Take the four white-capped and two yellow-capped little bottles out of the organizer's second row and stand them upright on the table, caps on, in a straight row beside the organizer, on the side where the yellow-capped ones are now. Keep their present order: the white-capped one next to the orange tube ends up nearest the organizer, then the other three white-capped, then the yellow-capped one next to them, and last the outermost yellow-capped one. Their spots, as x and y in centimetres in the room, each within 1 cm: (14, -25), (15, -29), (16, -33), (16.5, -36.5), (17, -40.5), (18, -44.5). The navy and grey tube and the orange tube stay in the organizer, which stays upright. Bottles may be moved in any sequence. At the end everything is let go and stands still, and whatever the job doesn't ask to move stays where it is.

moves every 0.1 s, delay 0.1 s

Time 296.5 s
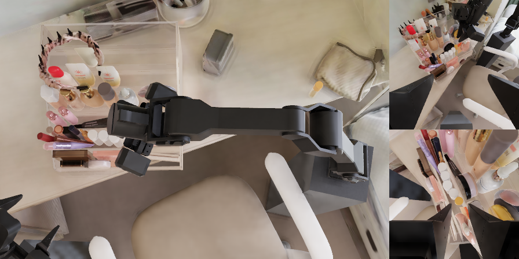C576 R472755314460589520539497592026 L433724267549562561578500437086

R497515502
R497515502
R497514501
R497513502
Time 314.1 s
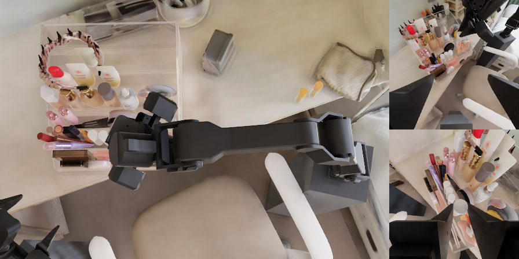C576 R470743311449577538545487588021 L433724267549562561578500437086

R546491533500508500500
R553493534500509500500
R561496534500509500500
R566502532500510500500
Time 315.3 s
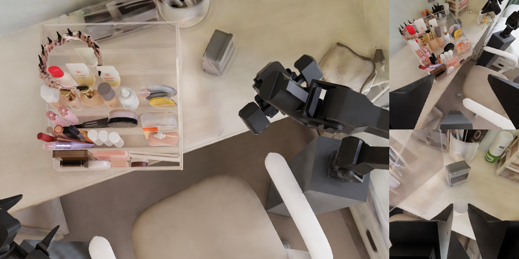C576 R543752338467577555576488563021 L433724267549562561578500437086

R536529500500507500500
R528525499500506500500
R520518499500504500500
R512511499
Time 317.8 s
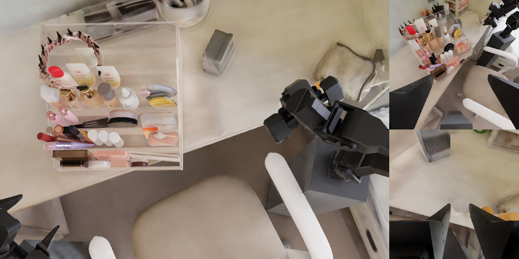C576 R559775338473576559583488555030 L433724267549562561578500437086

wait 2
R500494500
R500489499
R499484500
R499485500
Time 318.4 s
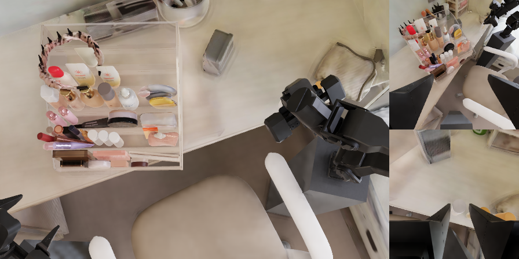C576 R559772338473576558583488555030 L433724267549562561578500437086

R499485500
R500485500
R500490500
R500496500
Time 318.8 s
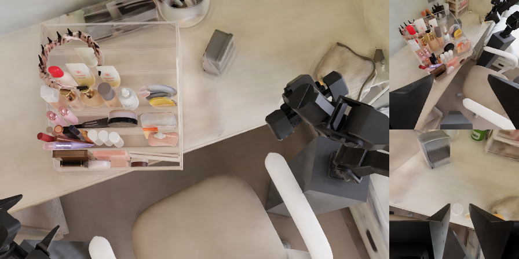C576 R559766338473576559583488555030 L433724267549562561578500437086

hold
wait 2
R498498500500499500500
R493494500499498500500
R485487501499496499500
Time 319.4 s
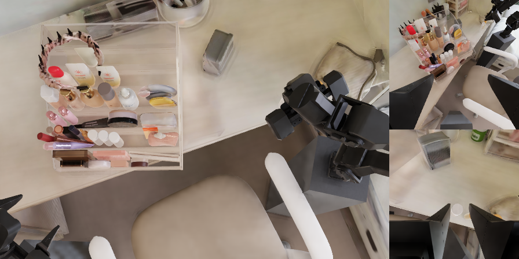C576 R559765338473577558583488555030 L433724267549562561578500437086

R476481501500495500500
R469477501500493500500
R461475501499492500500
R453474500499491500500
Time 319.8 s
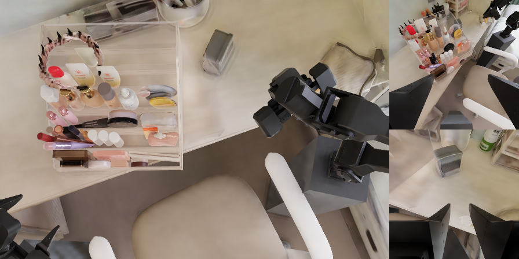C576 R548758338469577555578488561030 L433724267549562561578500437086

R445475498499490500500
R439477496498489500500
R434481492498488499500
R430486488499488499500
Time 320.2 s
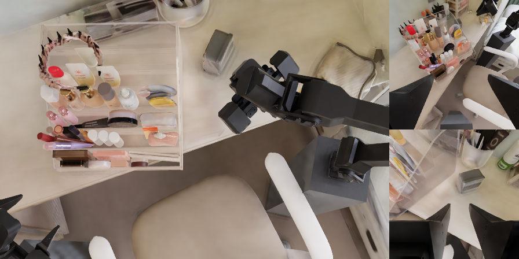C576 R525749338462579548568489572030 L433724267549562561578500437086

R427492485499488500500
R427498481498488500500
R429502477498488500500
R432508474499488499500
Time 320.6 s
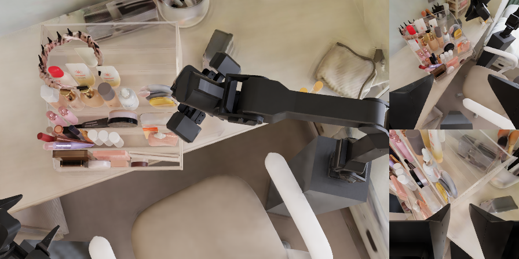C576 R496747331455580539555490583030 L433724267549562561578500437086

R437513472499489499500
R443516471499490500500
R451517471499491500500
R459517473499493500500
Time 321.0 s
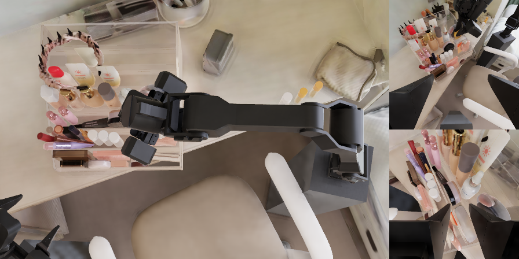C576 R471753320451582531542491590030 L433724267549562561578500437086

R468515478499494500500
R478513484500495499500
R487507490
R495502496
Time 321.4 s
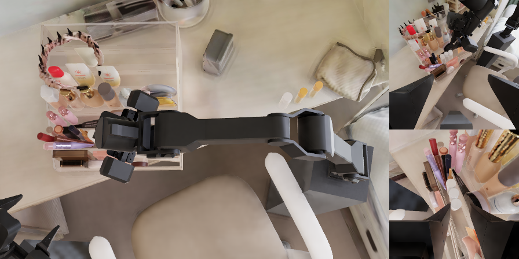C576 R460759312450582526535491593030 L433724267549562561578500437086

hold
hold
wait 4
R499505502
R497512503
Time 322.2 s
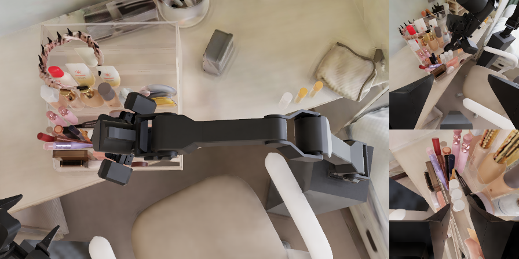C576 R459760312449582526534491594030 L433724267549562561578500437086

R497514502
R499512502
R498509501
R498511501
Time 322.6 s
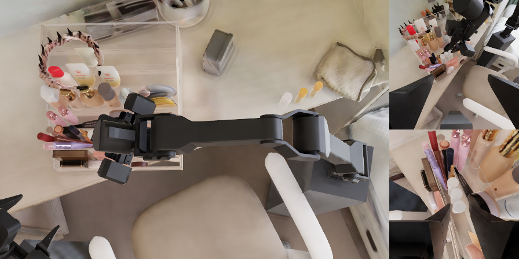C576 R458764313449582526535491593030 L433724267549562561578500437086

R498510501
R499509500
R499506501
R499504501
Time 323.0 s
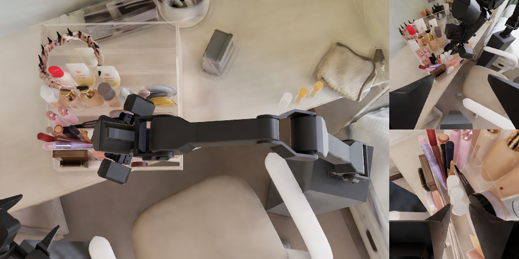C576 R458768313449582526535491593030 L433724267549562561578500437086

R500502500500500500487
R500501499500500500487
R500501499499500500495
hold
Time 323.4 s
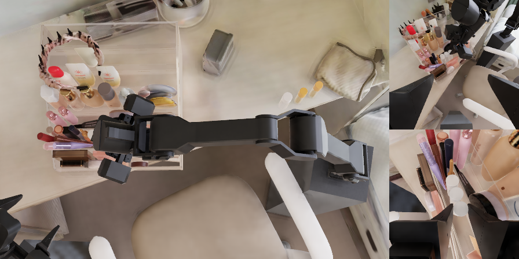C576 R457768313449582526535491593021 L433724267549562561578500437086

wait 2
R501495499500500500506
R503489498
R503485498
R503484498
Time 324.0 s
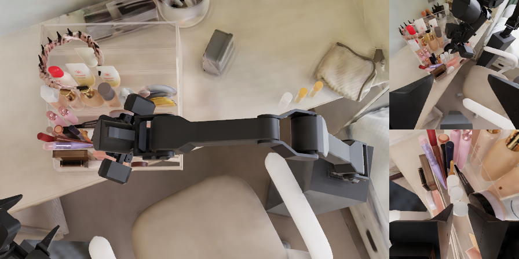C576 R458766313450582526534492594021 L433724267549562561578500437086

R503484499
R503484499
R504485499
R503486499
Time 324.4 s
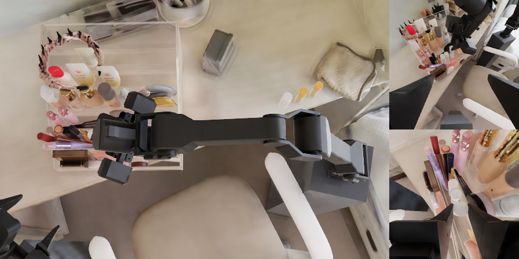C576 R459760312450582526534492594021 L433724267549562561578500437086

R502487498
R500485499
R500483500
R500485501
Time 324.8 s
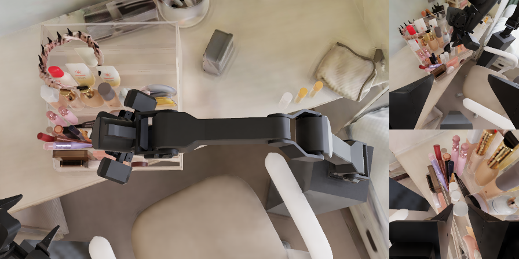C576 R460755311449582526534492594021 L433724267549562561578500437086

R500485500
R500486500
R504488499
R509489497
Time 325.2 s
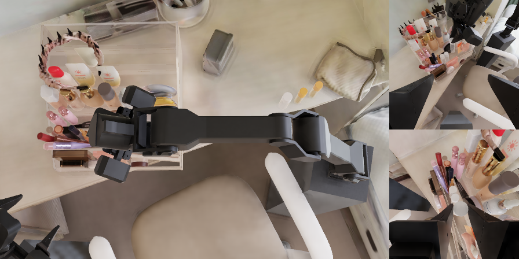C576 R460749311449582526534492594021 L433724267549562561578500437086

R511490496
R511490496
R511490496
R511490497
